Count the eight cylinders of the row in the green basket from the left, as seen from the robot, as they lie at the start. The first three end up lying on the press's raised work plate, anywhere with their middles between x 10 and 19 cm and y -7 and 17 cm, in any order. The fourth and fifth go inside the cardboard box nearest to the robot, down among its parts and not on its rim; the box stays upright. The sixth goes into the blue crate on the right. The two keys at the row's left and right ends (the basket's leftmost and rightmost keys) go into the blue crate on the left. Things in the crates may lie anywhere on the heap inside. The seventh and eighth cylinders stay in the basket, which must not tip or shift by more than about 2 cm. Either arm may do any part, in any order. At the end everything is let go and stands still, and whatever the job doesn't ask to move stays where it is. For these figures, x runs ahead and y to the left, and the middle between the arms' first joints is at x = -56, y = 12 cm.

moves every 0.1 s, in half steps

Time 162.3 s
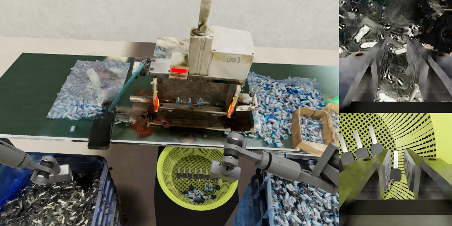C548 R553725358514594531595497467016e614653323 L375764372481596519596515525024e357622337

R496506493
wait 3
R500502500
R499506501
R500506500
R500506500
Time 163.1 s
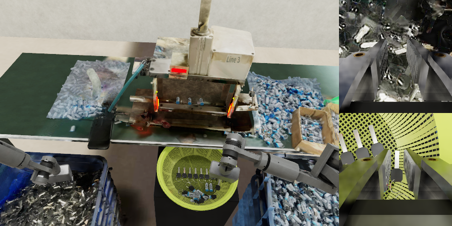C548 R553725359514594531594497467016e613653323 L375764372481596519596515525024e357622337

R500506500
R500504500
R500504500
R500506500
R500506500
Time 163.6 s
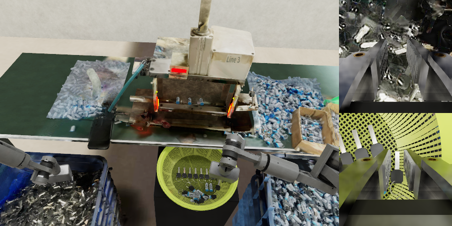C548 R553726359514594531594497467016e614654323 L375764372481596519596515525024e357622337

R501506499
R501506499
R500504500
R500504500
hold
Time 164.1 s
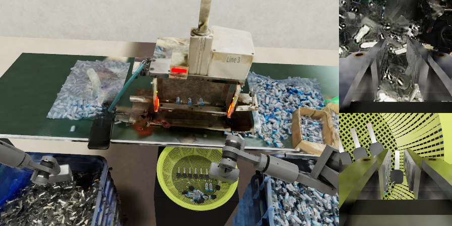C548 R553728359514594531594497467016e614654322 L375764372481596519596515525024e357622337

hold
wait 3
R499512499
R499522499
R500518497
R501512499
